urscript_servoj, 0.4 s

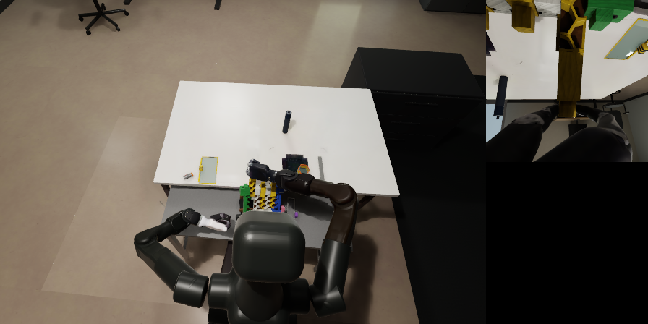R joints -96 -33 105 6 -55 8 -11, 545 31 217, 72 22 -66, -24 97 6, 19, tips -10 89 172, -11 129 185, -17 88 124, -37 96 123, -56 103 119. L joints -38 50 -67 8 147 22 53, 370 131 11, 70 -69 -19, -69 -58 -42, 0, tips -10 106 162, -12 138 166, 6 108 114, 22 106 114, 43 109 112. Camera -90 49 1281, 53 3 -85, 6 -100 1
servoj([-1.6673, -0.5727, 1.8306, 0.1104, -0.9659, 0.1325, -0.1838]) # right
rq_move(208) # right
set_thumb([-0.010, 0.089, 0.172]) # right
set_index([-0.011, 0.129, 0.185]) # right
set_middle([-0.017, 0.088, 0.124]) # right
set_ring([-0.037, 0.096, 0.123]) # right
set_little([-0.056, 0.103, 0.119]) # right
servoj([-0.6664, 0.8792, -1.1674, 0.1427, 2.5589, 0.3864, 0.9335]) # left
rq_move(255) # left
set_thumb([-0.010, 0.106, 0.162]) # left
set_index([-0.012, 0.138, 0.166]) # left
set_middle([0.006, 0.108, 0.114]) # left
set_ring([0.022, 0.106, 0.114]) # left
set_little([0.043, 0.109, 0.112]) # left

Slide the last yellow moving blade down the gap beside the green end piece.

servoj([-1.6215, -0.5716, 1.7925, 0.0832, -1.0187, 0.1280, -0.1425]) # right
rq_move(255) # right
set_thumb([-0.010, 0.088, 0.172]) # right
set_index([-0.012, 0.138, 0.165]) # left
